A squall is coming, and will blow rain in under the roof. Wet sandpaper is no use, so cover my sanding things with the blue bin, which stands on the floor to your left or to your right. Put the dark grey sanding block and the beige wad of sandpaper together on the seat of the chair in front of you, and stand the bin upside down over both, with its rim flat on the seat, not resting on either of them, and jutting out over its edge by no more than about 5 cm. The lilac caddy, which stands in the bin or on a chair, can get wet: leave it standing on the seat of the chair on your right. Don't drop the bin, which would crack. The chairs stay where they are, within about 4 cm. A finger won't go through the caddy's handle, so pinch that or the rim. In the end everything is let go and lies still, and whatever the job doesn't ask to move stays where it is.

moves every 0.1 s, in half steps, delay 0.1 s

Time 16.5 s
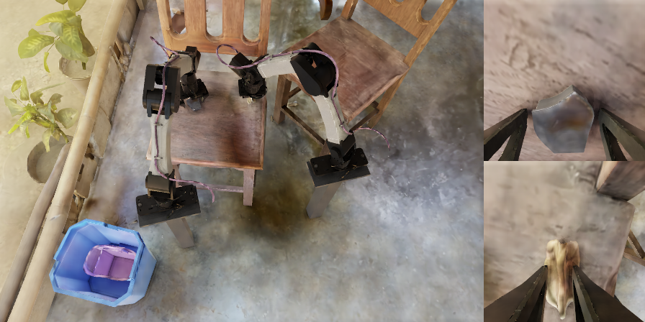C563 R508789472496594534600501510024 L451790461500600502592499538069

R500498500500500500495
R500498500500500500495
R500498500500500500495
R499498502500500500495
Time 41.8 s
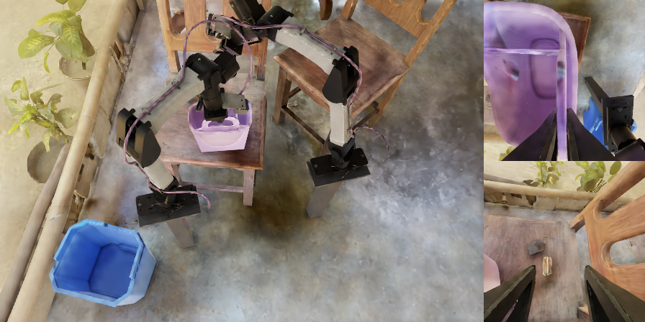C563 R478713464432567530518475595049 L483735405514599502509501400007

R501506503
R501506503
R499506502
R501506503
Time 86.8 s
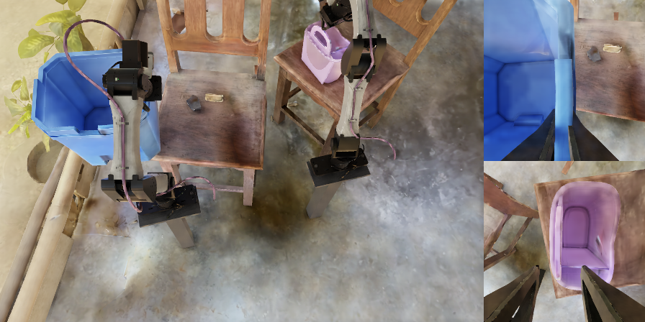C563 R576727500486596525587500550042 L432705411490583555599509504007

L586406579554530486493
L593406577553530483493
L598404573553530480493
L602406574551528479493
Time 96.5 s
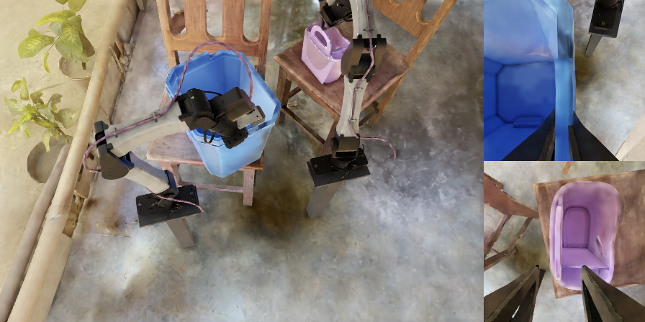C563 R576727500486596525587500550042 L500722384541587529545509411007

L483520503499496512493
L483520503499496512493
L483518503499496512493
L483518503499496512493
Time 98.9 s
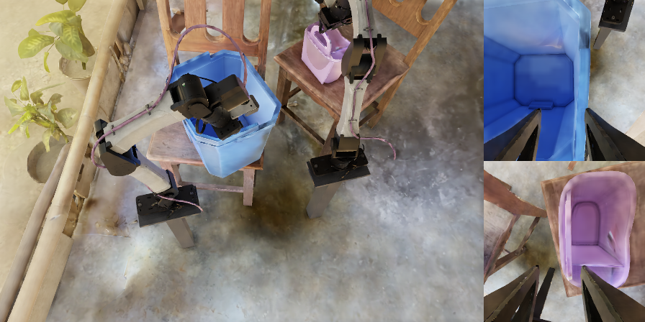C563 R574728496481596520589508545042 L493708385533589533549514414042

R462480471497508518500 L481462496480476469500
R457486468495510521500 L476458503479470461500
R452486464495510525500 L477450498478468451500
R451486466493512527500 L480450498478468448500
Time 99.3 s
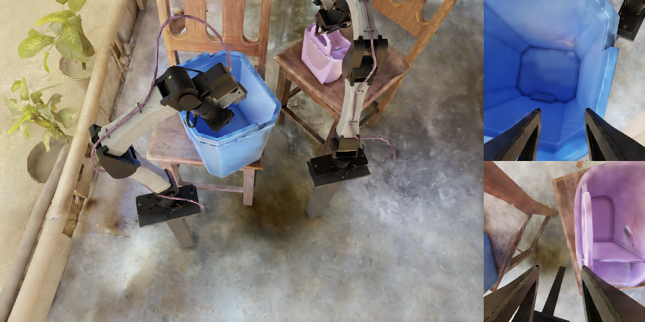C563 R569728492475595517590516540042 L485705389531588535564508424042

R450486467495512528500 L485456497478468448500
R448488469495512528500 L490464498478470448500
R448490469493510527500 L491468499478472448500
R449490472493510527500 L494470501480472447495
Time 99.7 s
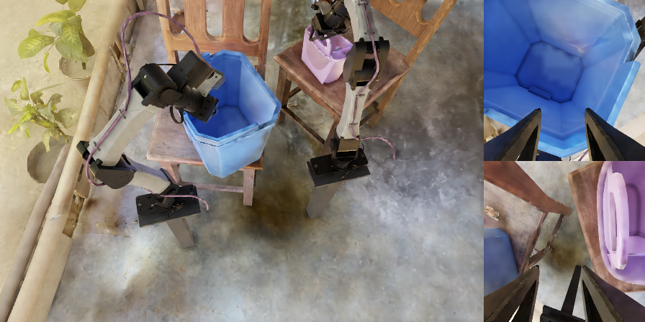C563 R564729486466593513590528533042 L476702393535586538582492443042

R449492472493510527500 L501466503483472447495
R450496470492512529506 L505468503484474445494
R451494473492512529506 L505466506487474445500
R449494475494512530507 L506468509489474446495
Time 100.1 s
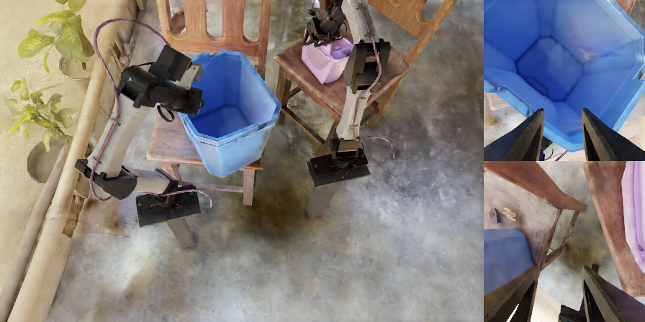C563 R558731481457590508588540525046 L467702396537584539591476466036

R450494477494510530500 L508466510492476445500
R451496476492510529505 L506468512494476445494
R451496476492510529500 L508468513494478445500
R451498476492510529505 L510468514497478444494
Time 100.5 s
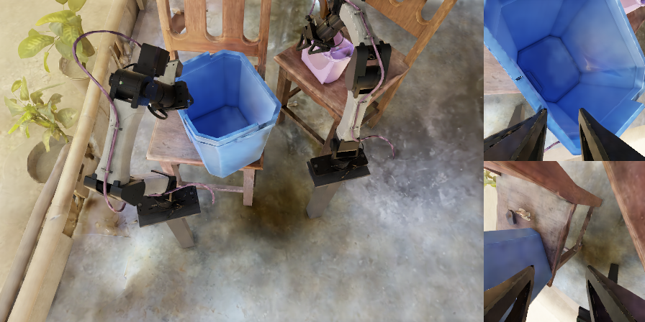C563 R552734476447585505584551516052 L460702399538582542592461493029

R452498474491510528500 L510466514500480444500
R453496477492508529505 L510470514500480444494
R454496478492508529500 L509470516503480446500
R464492485497506522500 L522466510508494454500
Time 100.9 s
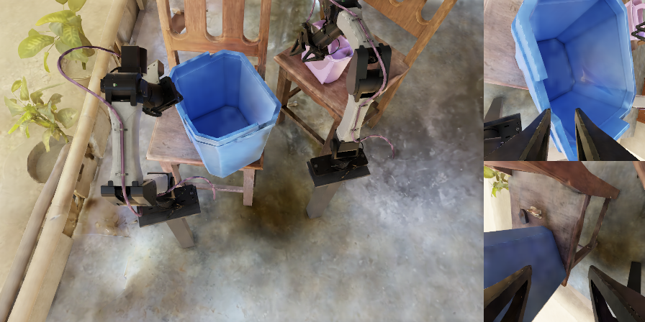C563 R547737472439579502579561507058 L453704402541579545583447517022

R468490487495506521500 L525466510510496458500
R468490490496504519500 L525466510511496459500
R469492486496504519500 L519472511509492460500
R475490487499502516500 L523468509512498465500
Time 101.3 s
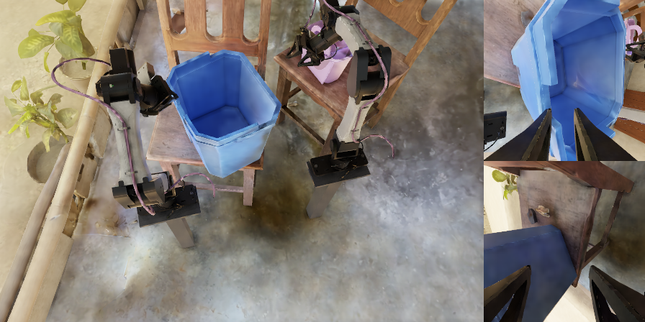C563 R544739469433574501574567501059 L450705403545576548572438530021

R478488490500502514507 L526466508514502469492
R479486492500502514507 L525466510514502469492
R476490488499502516505 L522470510514500469500
R476492486497502515500 L520470509513498468500
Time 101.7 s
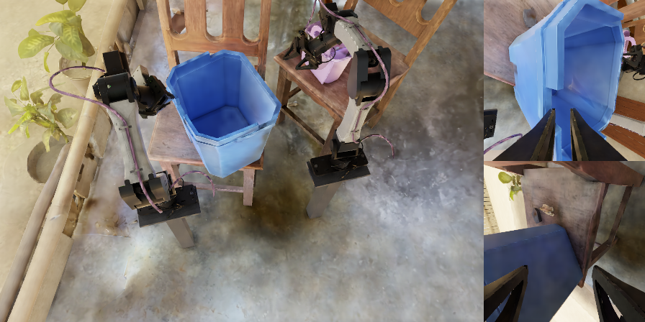C563 R542740468430571500571570497065 L448706404547573550565433537014

R476492486497502515500 L520470509514500469500
R480486491501500513500 L526466508517504473500
R483484496503500509500 L530464506519508476500
R487482498504498508500 L533462506518510481500
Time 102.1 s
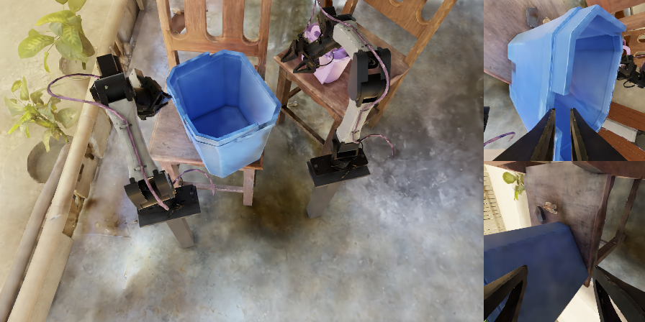C563 R540741467427569499569573494066 L446707405548571551557430543014

R490482498504498508500 L531462507520510482500
R491484496505498506500 L530462506519510484500
R491484496505498506500 L530462506520512485500
R492488494504498505500 L529464508520512485500
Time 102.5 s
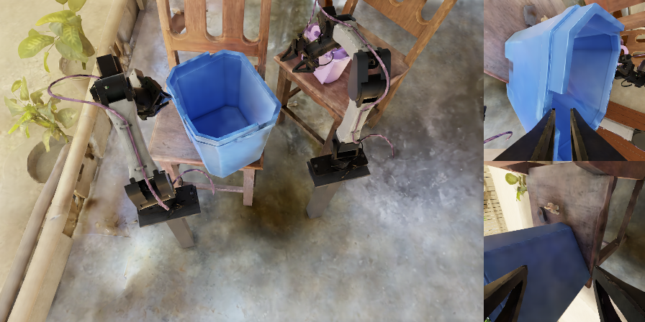C563 R539740467426568500567574494066 L447706405550570552556429543014

R495492497 L524470507516510487500
L518476505512508489500
L512484504507506493500
L508490503503504495500
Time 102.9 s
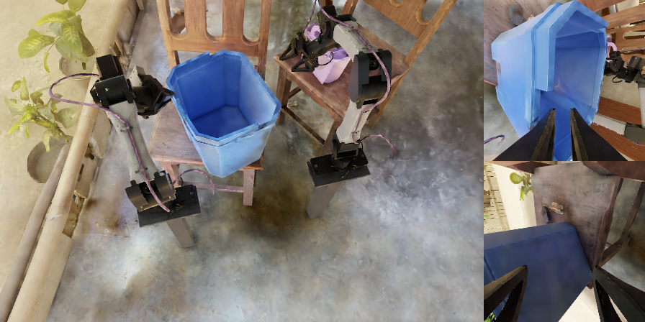C563 R538739466425566500566575496066 L449703405554564554554424536014

L504494501
hold
hold
hold
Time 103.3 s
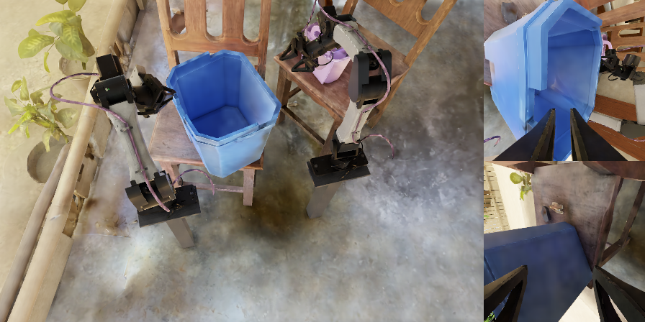C563 R538739466425566500566575496066 L450702405556562555552422534014

hold
hold
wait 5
R491508492494502505500 L488512504495490489500
R483516483489504512500 L477520508489478478500
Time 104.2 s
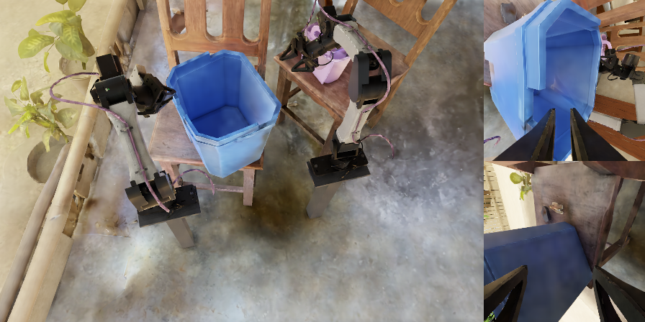C563 R538739466425566500566575496066 L450702406556562555553422534014

R474520477484506516506 L470530511484472467495
R468512476484508520506 L470534511481470457495
R463502479487508522506 L476534510481472453500
R465500480487508525500 L480536508481472450500
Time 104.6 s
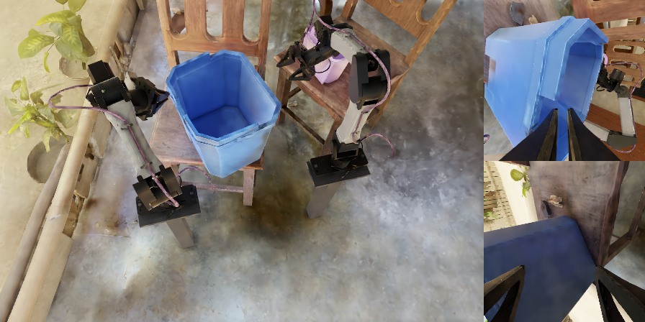C563 R536745462421562496562578486072 L445706407556559559537419546009

R465500483486508524500 L487538505482476449500
R465500483486508524500 L489538505480476447500
R465500483484508523505 L491542503480476447500
R467500482483508525505 L493544503479478446500
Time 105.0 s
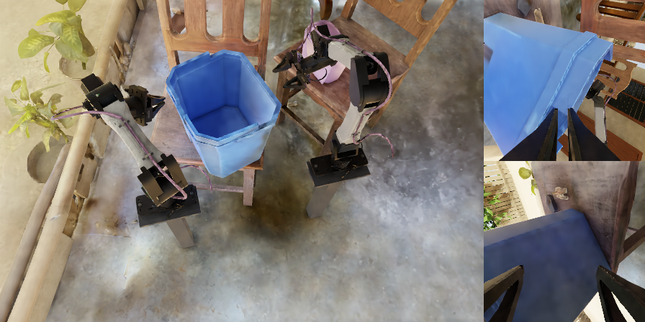C563 R531749457416553493553581477074 L441713408560552561512419558009

R468500483483508525500 L494548501479478446491
R470500484484506523500 L496550502477480445491
R470498484484506523500 L498552499477480445500
R471496485484504523500 L501552498474480446500
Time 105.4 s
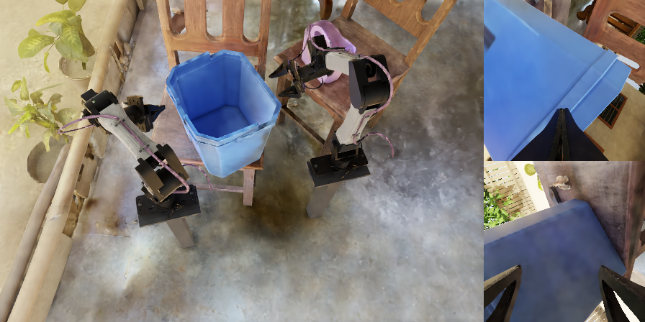C563 R528752453411545491545582465078 L440722408565545561487427567000

R473498483482504522500 L503554495474482446500
R471498485482504522500 L505554496474482446500
R473498483481502521500 L506556495472482446500
R474498485481502521500 L509554494472484446500
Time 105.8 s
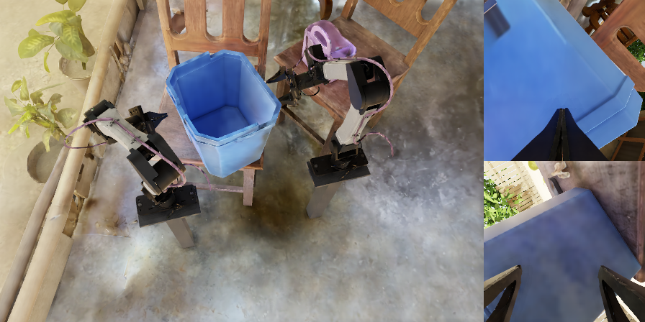C563 R525756448407536489537581455078 L440732407570538560467443575000

R476496486482502519500 L510554492472484446500
R477502484479500517500 L513556492469484447500
R478504482477500516500 L517556490469484447500
R480506484477498516500 L517554490468486448500
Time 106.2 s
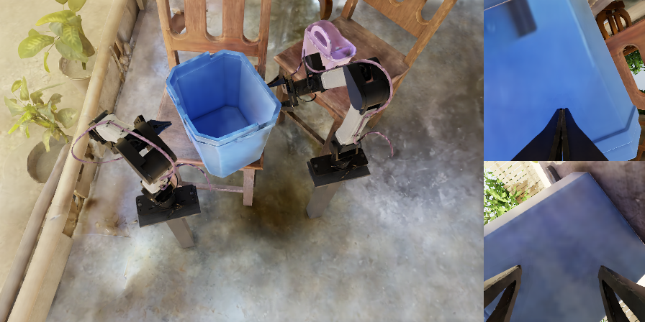C563 R522758444405528486531578446078 L442742406575530559452464580000

R483508483477498516500 L520554489466486447500
R483506486478498514500 L520552489466486447500
R485502487482496512500 L522548489465488449500
R485500490485496511500 L524542490467488453500
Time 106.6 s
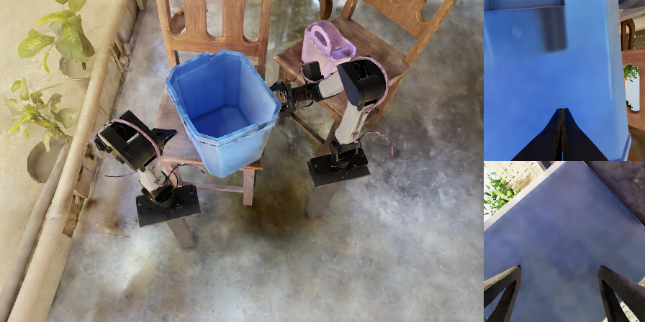C563 R520761440404520483527572436078 L445753404579522557444490582000

R487498494489496509500 L521528490474490460500
R490498493490498508500 L521522490478492465500
R492496494494498505500 L520516492478492468500
R493498495495498504500 L521512490479494471500
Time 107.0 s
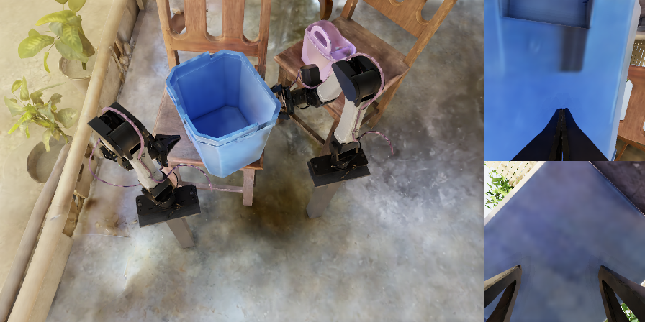C563 R519762438403516480525568431078 L447759403581516557441508581000

R492500497495498504500 L518508491479494474500
R494502498496498502500 L516504491481494475500
R495504494493498503500 L516502491481494475500
R495504494493496503500 L518502488481494475500
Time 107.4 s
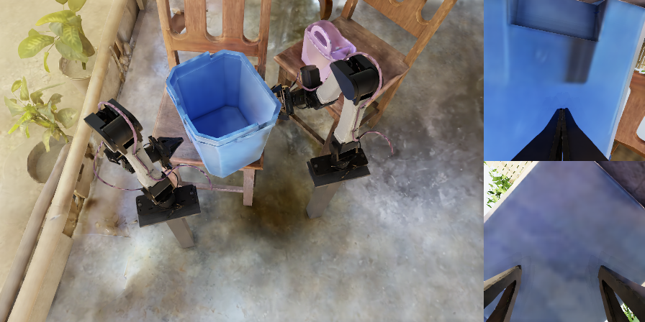C563 R519761438403514480524567430078 L449762403581513557441515580000

R496506492492496502500 L520504489479494474500
R495504494493498503500 L518502488480496476500
R495502497 L514496490482496480500
R495502497 L510492492485496483500
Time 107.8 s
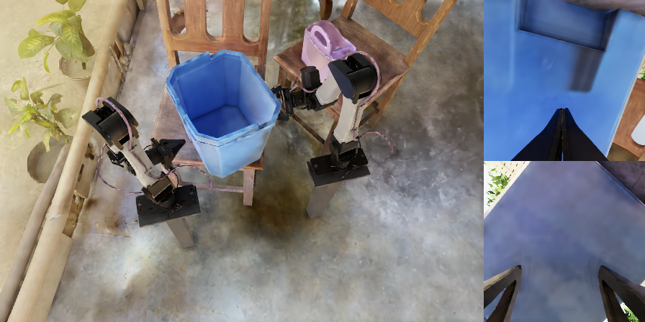C563 R518762436403513478525564428078 L450764402582511557442520579000

R496500502 L510490492485496483500
R496500502 L511490491485496483500
R497502501 L511490491485496483500
L510490492486496485500
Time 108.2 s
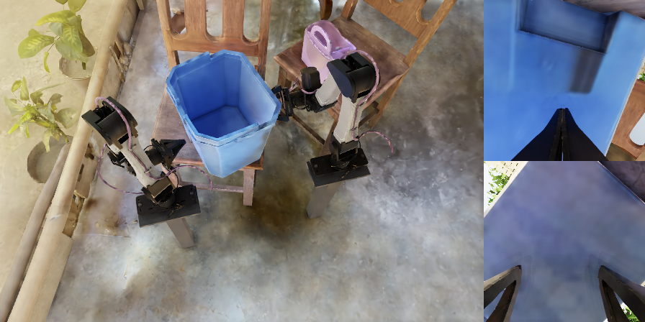C563 R518762436403512478524564427078 L450764402581510557442522578000

L506490495489498488500
L504492498493498493500
L501494498495500497500
hold
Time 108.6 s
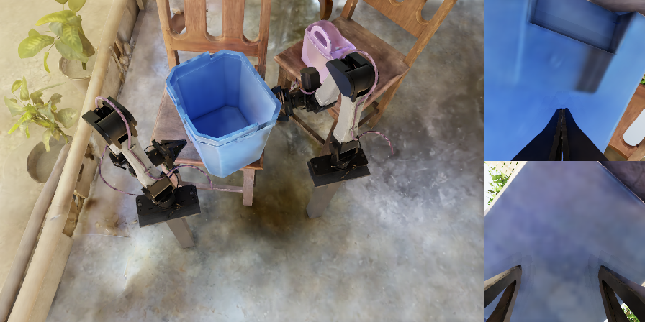C563 R518762436403512478524564427078 L451763402581509558442529576000

hold
hold
hold
hold
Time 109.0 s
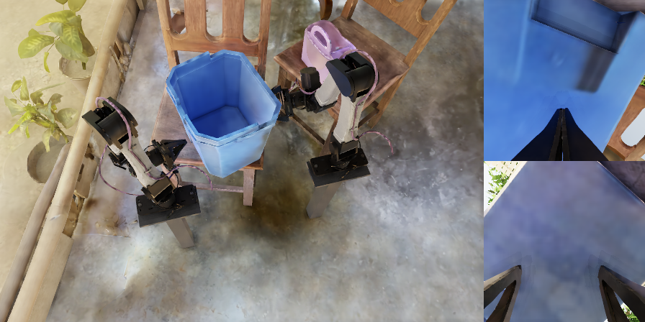C563 R518762436403512478524564427078 L451763402581509558442531576000

hold
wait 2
R494500498500498500500 L504502501502506501500
R491500496500496500500 L508502503503512502500
R486498495500494500500 L510502507503516502500
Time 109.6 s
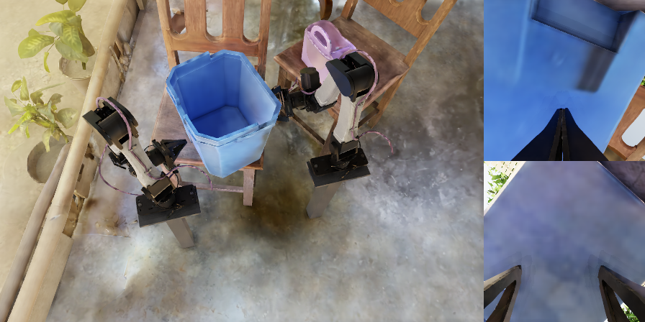C563 R518762436403512477525564427078 L452763402582509557443530577000

R484496499503494499500 L512502508503516502500
R484496499503494499500 L513502506502516501500
R487498498502494501500 L513502506502516501500
R488500496 L510502507500514500500
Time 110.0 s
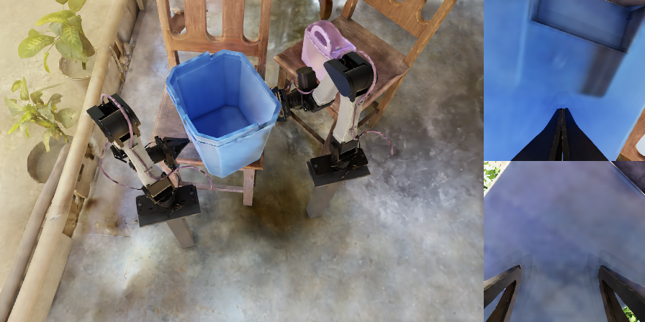C563 R515762435404512474527565429078 L454762403586509549450527582000

R487500498500496500500 L510502507500514500500
R487496498502494501500 L510504507498512499500
R486494503504496501500 L511504505500512500500
R488496499502496501500 L511504505498512499500
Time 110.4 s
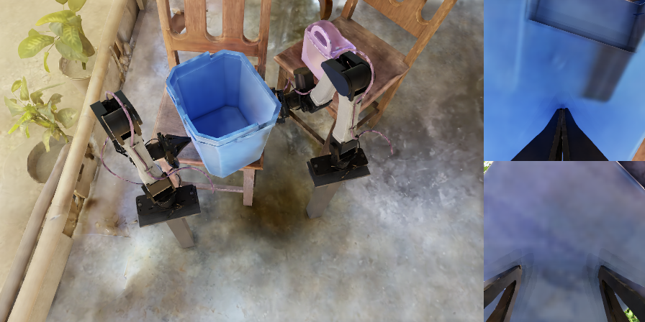C563 R513762433405511471530564429078 L456762404590510543456525586000

R489500495500494500500 L508502506498510499500
R491498492500494500500 L507502505497506498500
R492494490501492503500 L507502505
R493492485501490503500 L508502503
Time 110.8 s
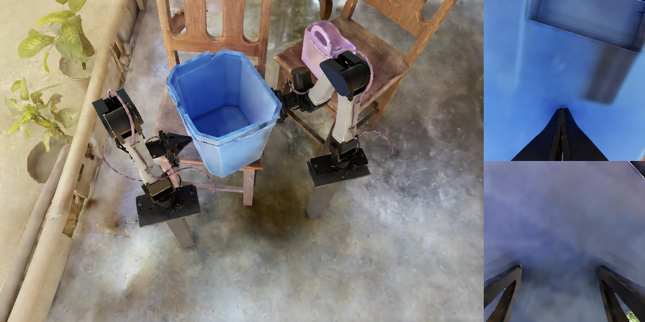C563 R512762433406511468531564430078 L456762404592510539460525588000

R491492482501488503500 L508500503499502497500
R491492482501490503500 L508500503
R493492483501490503500 L508500503
R493492483501490503500 L508500503
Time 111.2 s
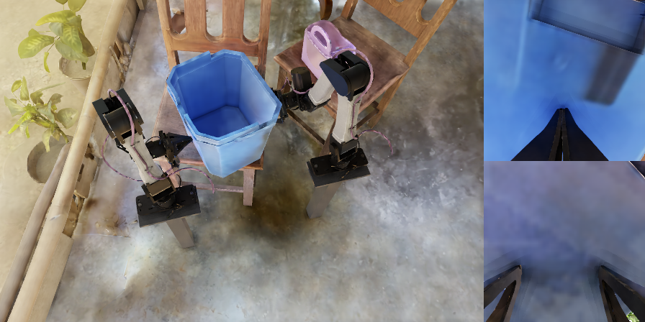C563 R512762433406511468532564430078 L456762404592510539460526588000

R493492483501490503500 L508500503
R493492483501490503500 L508500503
R493492483501490503500 L508500503
R493492483501490503500 L508500503
R493492483501490503500 L508500503
R493492483501490503500 L508500503
R493492483501490503500 L508500503
R493492483501490503500 L508500503
R493492483501490503500 L508500503
R493492483499492502500 L508500503
R488470468503480509500 L509484508502498494500
R485446451506468516500 L511466512500496490500
R486422454508466520500 L510442514499492487500
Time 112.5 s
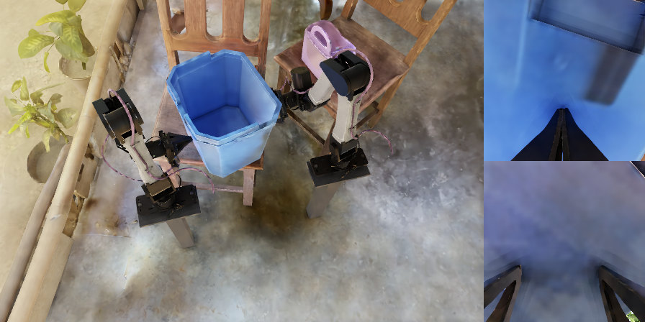C563 R512762432406511467532565431078 L456762404592510539460526588000

R488396455510464524500 L507420515497490486500
R485380455519464528500 L505404518505490489500
R482376459527466531500 L501400523511490491500
R480386462539470535500 L499406526522490496500
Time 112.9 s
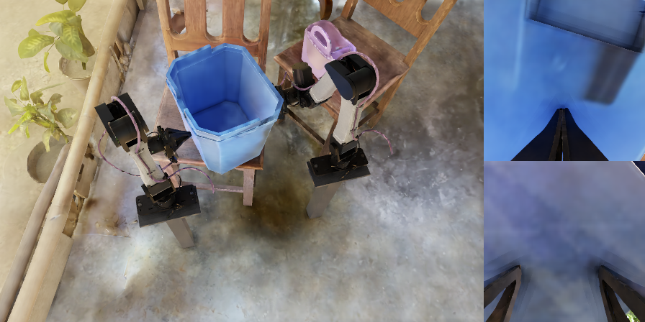C563 R512755433406508466530567432078 L456754405591510540459522589000

R478396465548474536500 L499412529529492501500
R477404467557476537500 L499418529535492505500
R475408466563480539500 L498420530540492506500
R475414466567482540500 L498426530543494508500
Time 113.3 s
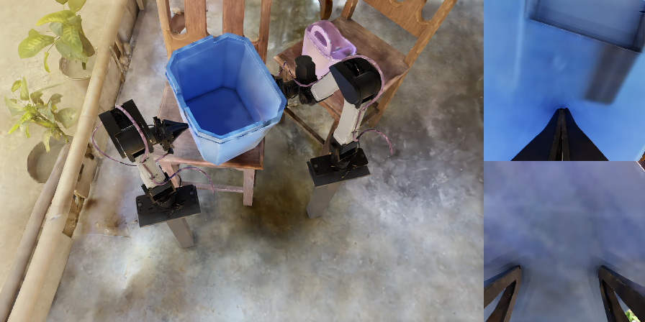C563 R511746435406504466524578443078 L455745407591511541458505591000

R474420467569484541500 L499428533544494506500
R473422469570486539500 L500428532547494506500
R472424471572488540500 L500426532549496507500
R469426471572488540500 L500428532553498508500
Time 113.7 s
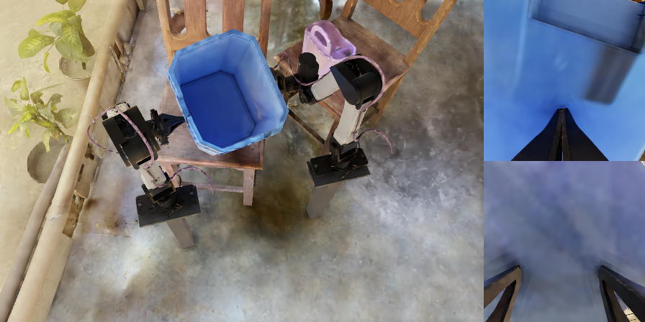C563 R510740436406501467514591462078 L453739410590513542460482590000

R468428473572490540500 L500426532553498508500
R468430476572492540500 L503426527553498508500
R467432482570492539500 L507426522551500507500
R465434483570494539500 L510426521553500508500
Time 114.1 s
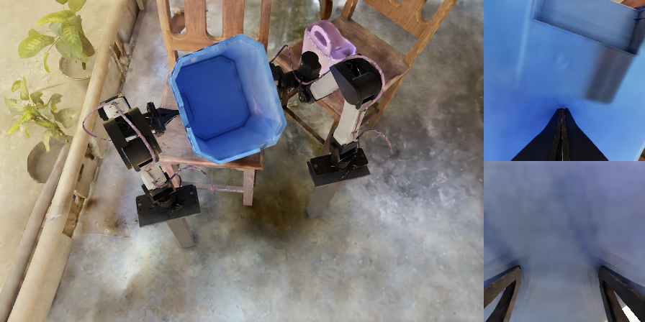C563 R509735436406498467503599486078 L451734413589515544466457584000

R464434485570494539500 L508428523554502506500
R465436483570496539500 L510430521556502507500
R464436485570496539500 L510432524558504508500
R464436485570496539500 L511432522558506508500
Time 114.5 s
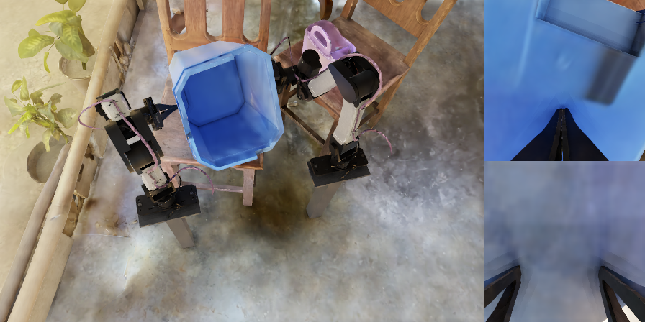C563 R508731438406496466492599511078 L450729416588515545473437573000

R465434488570498539500 L514432522562506509500
R465432488570498539500 L515432520562508509500
R465432488570500539500 L516436519560508508500
R464432489570500539500 L517436517562508509500
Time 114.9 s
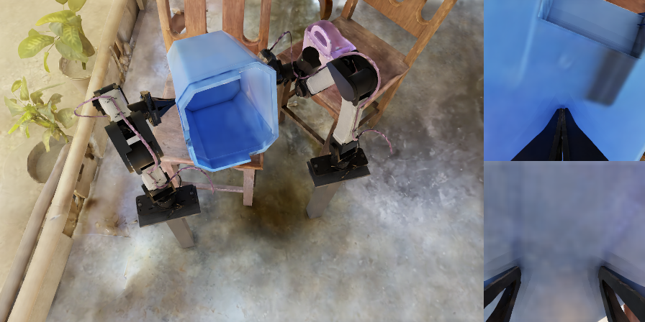C563 R507728439407495464481592535078 L449725418587515546484420557000

R464432492569502541500 L519438518560510508500
R464432492569502541500 L519442518559510509500
R464432492569502541500 L519442518559510509500
R465430490569504541500 L522446518558512508500
